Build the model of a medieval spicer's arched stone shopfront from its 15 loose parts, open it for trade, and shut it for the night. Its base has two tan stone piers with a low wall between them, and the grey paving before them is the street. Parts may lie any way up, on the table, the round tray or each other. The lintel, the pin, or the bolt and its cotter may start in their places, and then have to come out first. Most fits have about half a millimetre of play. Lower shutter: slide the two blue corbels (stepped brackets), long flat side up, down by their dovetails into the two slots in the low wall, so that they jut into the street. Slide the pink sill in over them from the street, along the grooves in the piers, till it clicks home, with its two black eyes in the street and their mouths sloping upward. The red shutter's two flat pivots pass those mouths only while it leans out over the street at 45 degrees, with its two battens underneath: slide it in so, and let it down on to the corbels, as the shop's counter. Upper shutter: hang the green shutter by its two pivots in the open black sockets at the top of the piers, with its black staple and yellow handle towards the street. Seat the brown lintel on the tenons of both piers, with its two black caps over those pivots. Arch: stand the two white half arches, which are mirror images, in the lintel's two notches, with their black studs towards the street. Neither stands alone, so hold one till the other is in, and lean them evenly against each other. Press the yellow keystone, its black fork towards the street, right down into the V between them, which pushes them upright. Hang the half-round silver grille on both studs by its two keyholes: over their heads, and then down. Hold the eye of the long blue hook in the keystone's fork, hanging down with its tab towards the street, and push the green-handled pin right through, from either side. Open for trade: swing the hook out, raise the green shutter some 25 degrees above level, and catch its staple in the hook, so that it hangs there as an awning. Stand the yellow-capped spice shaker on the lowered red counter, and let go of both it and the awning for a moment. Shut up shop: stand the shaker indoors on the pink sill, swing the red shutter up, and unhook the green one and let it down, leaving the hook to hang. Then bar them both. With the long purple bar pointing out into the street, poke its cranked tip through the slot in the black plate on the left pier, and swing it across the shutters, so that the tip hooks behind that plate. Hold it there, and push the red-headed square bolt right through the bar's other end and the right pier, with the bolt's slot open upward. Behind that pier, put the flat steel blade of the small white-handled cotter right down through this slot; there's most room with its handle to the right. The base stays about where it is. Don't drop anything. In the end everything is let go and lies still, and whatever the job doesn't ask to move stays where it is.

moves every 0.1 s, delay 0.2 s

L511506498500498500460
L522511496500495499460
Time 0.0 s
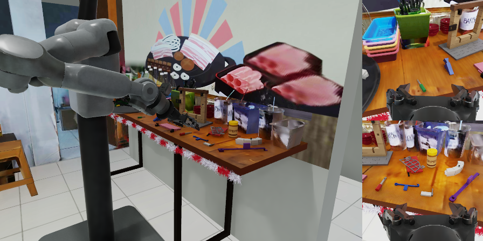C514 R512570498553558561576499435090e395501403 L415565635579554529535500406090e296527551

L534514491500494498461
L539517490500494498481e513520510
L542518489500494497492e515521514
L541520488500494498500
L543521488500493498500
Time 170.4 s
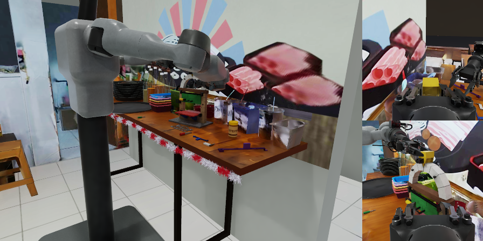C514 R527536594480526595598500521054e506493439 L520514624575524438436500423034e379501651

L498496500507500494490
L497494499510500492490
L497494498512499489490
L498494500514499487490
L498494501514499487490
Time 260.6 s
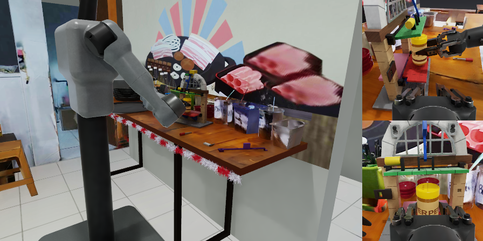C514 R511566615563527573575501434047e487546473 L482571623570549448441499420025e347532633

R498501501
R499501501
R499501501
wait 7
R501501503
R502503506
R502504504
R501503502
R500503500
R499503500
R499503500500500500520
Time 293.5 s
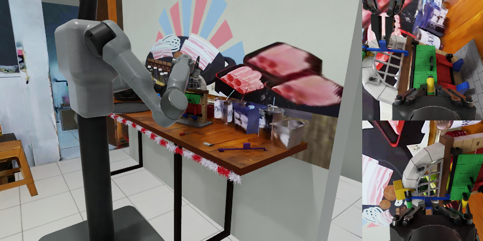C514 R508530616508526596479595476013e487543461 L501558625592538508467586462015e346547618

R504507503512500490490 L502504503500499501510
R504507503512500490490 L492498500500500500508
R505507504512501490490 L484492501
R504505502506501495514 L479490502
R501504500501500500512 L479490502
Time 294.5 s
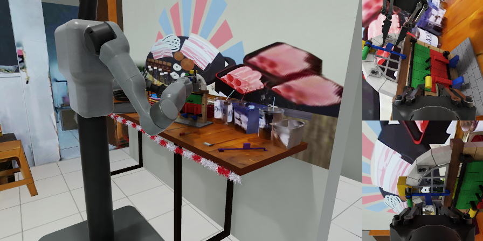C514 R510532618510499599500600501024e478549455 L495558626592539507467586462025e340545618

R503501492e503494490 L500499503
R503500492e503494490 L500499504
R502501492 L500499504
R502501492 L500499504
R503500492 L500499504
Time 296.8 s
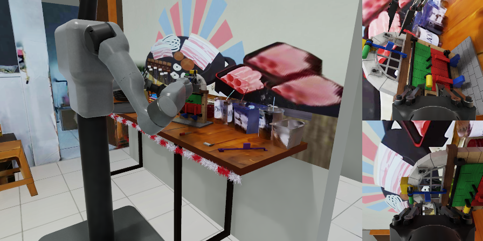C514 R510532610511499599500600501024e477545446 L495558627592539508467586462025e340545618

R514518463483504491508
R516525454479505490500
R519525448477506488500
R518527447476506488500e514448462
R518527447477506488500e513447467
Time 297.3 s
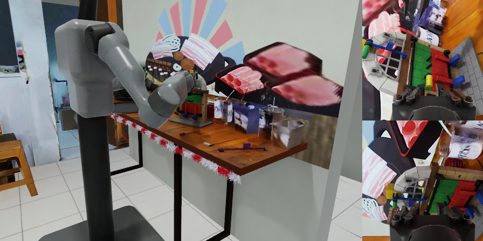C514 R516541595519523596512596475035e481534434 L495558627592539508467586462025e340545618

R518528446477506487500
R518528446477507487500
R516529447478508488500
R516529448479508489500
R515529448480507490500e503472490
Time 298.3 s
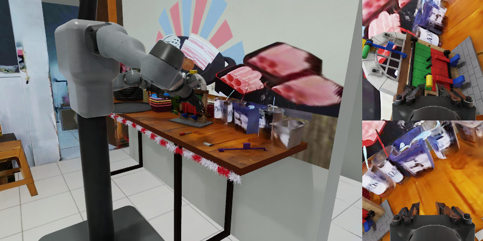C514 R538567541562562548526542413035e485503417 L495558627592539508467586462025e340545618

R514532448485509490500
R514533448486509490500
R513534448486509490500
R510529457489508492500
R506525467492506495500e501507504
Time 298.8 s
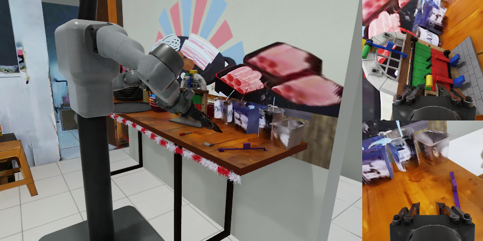C514 R547579515581555521516514402035e484505416 L495558627592539508467586462025e340545618

R505518476495505496500e503504504
R506512482496503497500
R502506492
R500503497
hold
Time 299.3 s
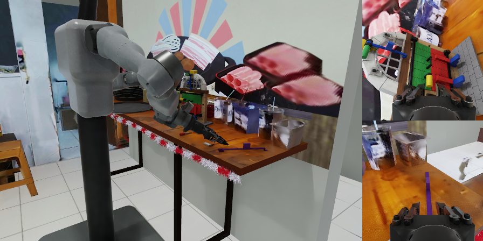C514 R551588501587550508508502400035e484508417 L495558627592539508467586462025e340545618

hold
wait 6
R508505500
R514509500
R516508500
R514505501500501499500
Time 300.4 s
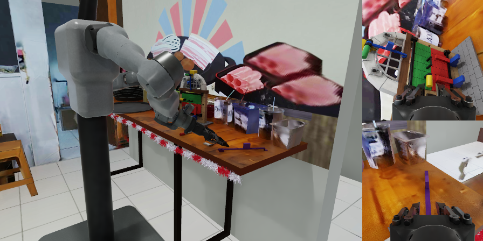C514 R553590501586550507508501400035e484509418 L495558627592539508467586462025e340545618

R512504501
R508502502
R507501501
R507501502
R508501501
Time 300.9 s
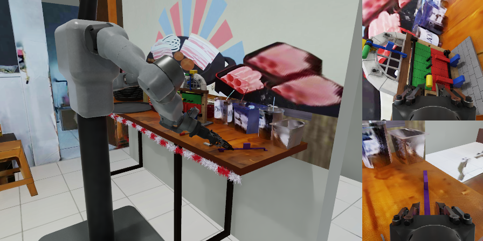C514 R557593501587549506507501400035e484512419 L495558627592539508467586462025e340545618

R507501502
R506500501
R505500502
R505500501
R503499501500500499465
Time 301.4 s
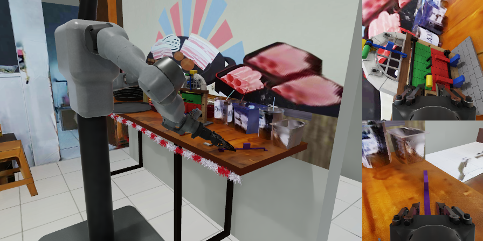C514 R560595501587549506507501400035e484512420 L495558627592539508467586462025e340545618

R502498501500500499465
R501499501500500500476
R501499501500500500489
R501499501500500500489
R501499500500500500489
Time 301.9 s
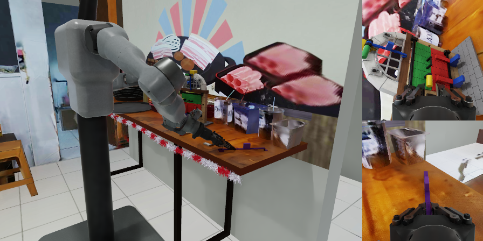C514 R561595501587549507507500400012e484512420 L495558627592539508467586462025e340544618

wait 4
R501491500 L495497491494503504505
R501482501 L490494482489506507505
R500470505500498501490 L487486476486508510500
R499463509499496501490 L485487471483509514500
R493467525494488504490 L486483471483510515500
R487477538490481508490 L486484471483510516500
R483479544490478509490 L486486474484509517500
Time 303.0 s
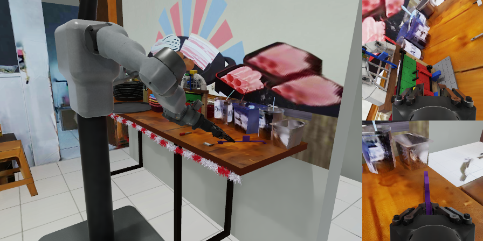C514 R559585504584553509513497401012e485506418 L488555614582555484446566448029e344541624

R483478542491477508490 L487488473484509517500
R481479542492476507490 L489490475486507516500
R481479540493476506490 L490492478488506515500
R479480540494475505490 L492494482490505511500e514480518
R479480539495475504490 L495496487492504509500e507478518
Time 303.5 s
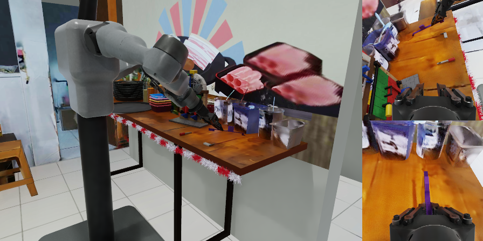C514 R548578524565570529553485417012e488499418 L479548600558568456423530444029e358537632

R478481538495475503490e509491506 L496501496497502506500
R477480539496474503490e511492509 L499501498
R477480536498475502490 Le493487508
R479481535499476502490 Le492483511
R479483530499477501490 L499502501
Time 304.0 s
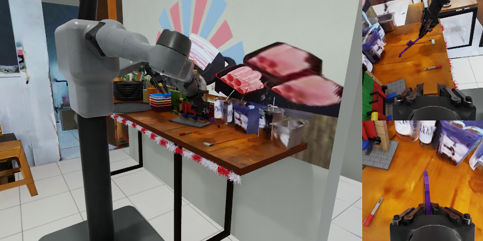C514 R534572544539579547587485453012e492495420 L478546595549569447418517445029e362530638

R478480531499475500490e517469515
R475479533501473499490 Le495488507
R476480532502474499490 Le494485508
R472484530503475500490 L499501501
R467486531504474500490
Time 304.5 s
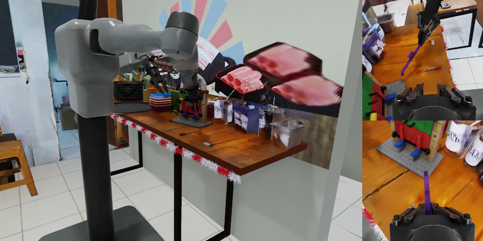C514 R520566559514580558599488493012e499484426 L478546595549569447418517445029e360524641

R464486531506474499490e514488520
R463487531507474499490e515486522 Le495489505
R467488525506477499490 Le495487507
R470489522506480499490
R475493517505484499490
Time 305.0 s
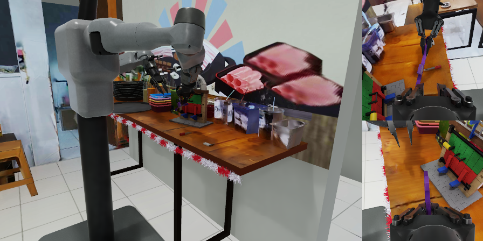C514 R501558574484574565592487537012e504480434 L478546595549569447418516445029e359521643

R479495513504488499490
R489498507502494500490
R496500502 Le497494503
Le497494503
hold
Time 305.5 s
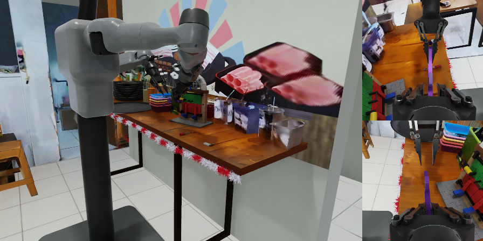C514 R491555580471570566582483554012e508479440 L478546595549569447418516446029e359519644

hold
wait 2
L505507495500500499500
L508513491
L507515488
L506512491500500499500
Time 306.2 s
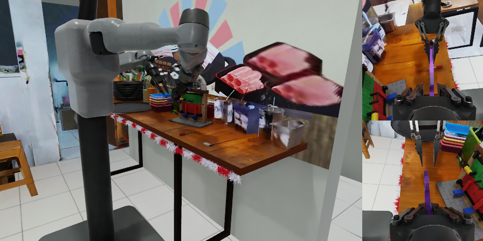C514 R491555580471570566582483554012e508479440 L479548594550569447418518445029e359518644

L506510493
L503508494
L503505495e503497502
L503506497e502496502
L502506498
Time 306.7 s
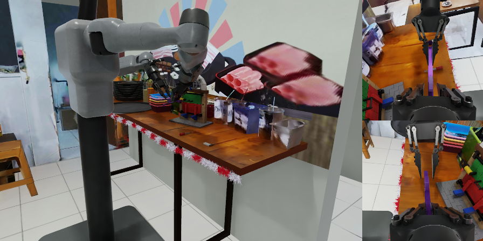C514 R491555580471570566582483554012e508479440 L482552590551568447418518446029e361521643

L503505498
L503503497
L502503498
L502503498
L501503499500500500470
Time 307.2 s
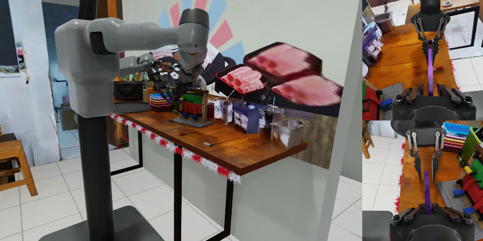C514 R491555580471570566582483554012e508479440 L483554589550568447418518446029e362521644

L500502499500500500470e501496502
L500502500500500501481e500496502
L500501501500500501491
L500501501500500500491
L501501501500500500491
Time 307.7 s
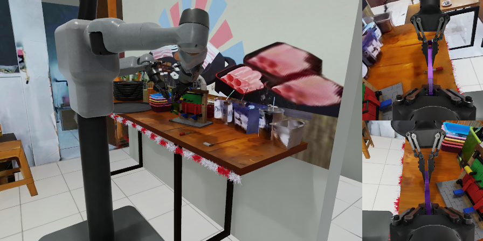C514 R491555580471570566582483554012e508479440 L483555589550568447418518446010e362520644

hold
hold
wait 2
R500500501500500500518
R500500501500500500518
R500500500500500500516
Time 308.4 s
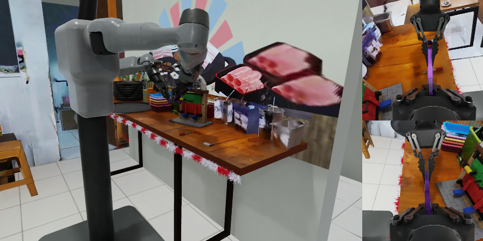C514 R491555580471570566582483554012e508479440 L483555589550568447418518446010e362520644

R500500500500500500505
hold
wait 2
R504491492
R508482484
R513476480
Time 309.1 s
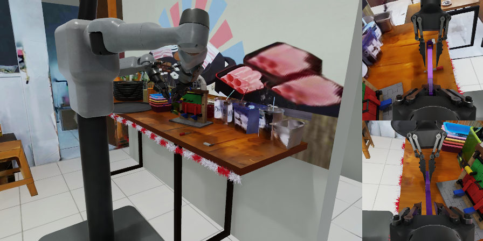C514 R491555580470570565582484555029e507479440 L483555589550568447418518446010e362520644

R513476479
R513477479
R513477480
R509485488
R505493496
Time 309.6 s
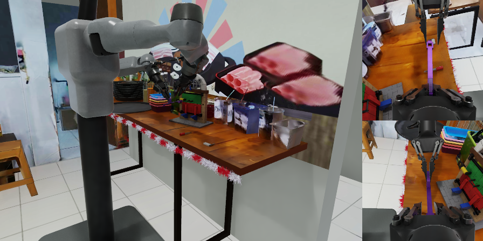C514 R495545570470570565582484555029e502478431 L483555589550568447418518446010e362520644

R501499499
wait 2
L500501504501503495491
L500503507501506489491
L499506513502508485491
L500507516503509484491
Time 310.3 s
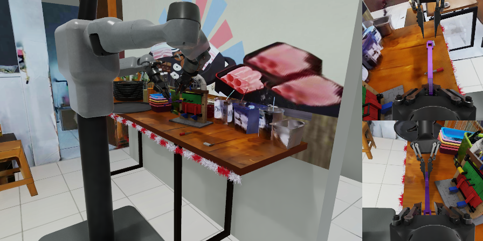C514 R497542568471570566582483554029e500477428 L484555589552566445417523449010e361520644

L500508517504508483491
L500508517504508482491
R505508501498507501510 L499509517504508481491
R510516501495514502510 L500508518504507481491
R509524499493519503508 L499509518505506480491
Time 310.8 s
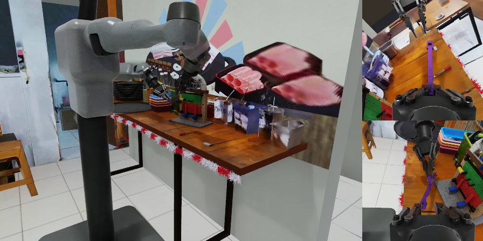C514 R497543568472570566583484553030e500478428 L484557595561550439422553466010e351521642

R507527497493521503500 L500509519505506479491
R502527496494520503500 L499510519506505478491e490515488
R500525495495518503500 L500510520506504477491e493520485
R499523495496516503500 L499509516505503480491
R498521495497516503500e504496505 L500509517505502483491
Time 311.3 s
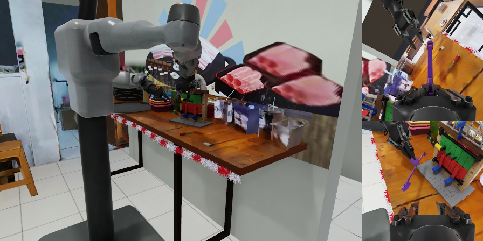C514 R504553568494576565597491521039e500479428 L485560603570530435448583482010e345523639

R497520494497516502500e505495506 L500506515505502484491e515443536
R497519494497515501500 L495510516507502484491e515455528
R495519494499515502500 L493514517507502484491e510483511
R493522493499516503500 L495513515506501486491
R492525490498517503500e509500514 L500508512505500488491
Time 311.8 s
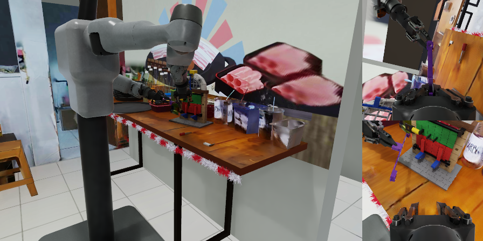C514 R506562565511578561599494490039e502479431 L486562609574511434477597491010e348515644

R490525490499518502500e512500518 L500507510504499489491
R488526487500520501500 L500504509503499491491
R485529485501521502500 L500505508502499493491e508497503
R480532483501520502500 L501502506501499496491e508492506
R479531483501520502500 L499504502
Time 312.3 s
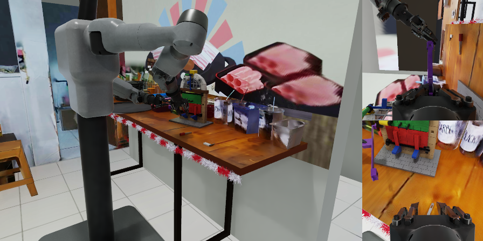C514 R505572560532577555589496455039e506482438 L486564613575500434498600498010e351518643

R477528485501516502500 L499502502
R479525487502513502500 L499501502
R482520488502511501500 L500501502e504491505
R484517489501509501500 Le505489506
R488511495500504501500 L499501502
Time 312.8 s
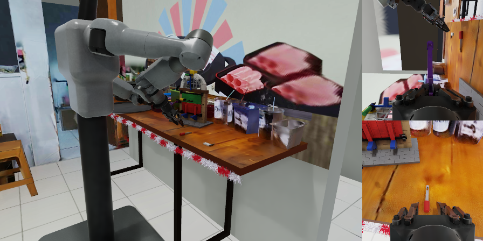C514 R500583552548575546569500428039e511492450 L486565614575499434500600499010e353516645

R493507498 L498502502
R498503499 L499501502
R499502498 L499501502
R499502498 L499501502
R499502498 L499501502
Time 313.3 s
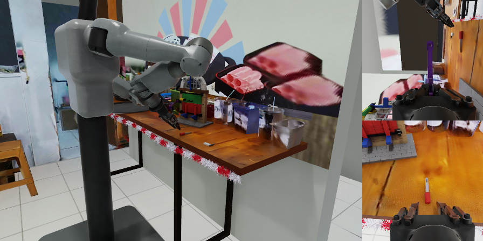C514 R497586550550575544565501424039e512497454 L486565614575499434500600499010e354514646

R499502498 L499501502
R499502498 L499501502
R499502499
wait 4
R506508504
R510514507
R510515508
R508512507
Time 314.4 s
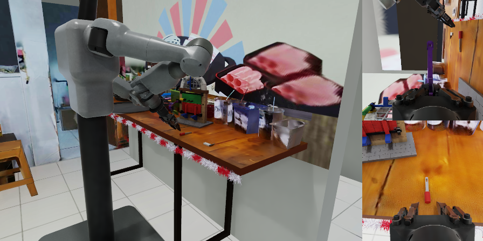C514 R498589551550575543565500424039e512498455 L486565614575500434500600499010e354514646

R506509506
R505507505501500500500
R504506504
R504505503
R503504503
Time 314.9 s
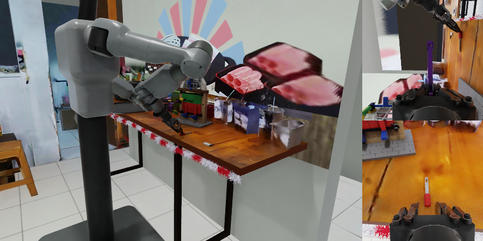C514 R501593554550575544565501424039e512499457 L486565614575500434500600499010e354514646

R503504504
R502503503
R502503503
R501502503
R501501502500500500467
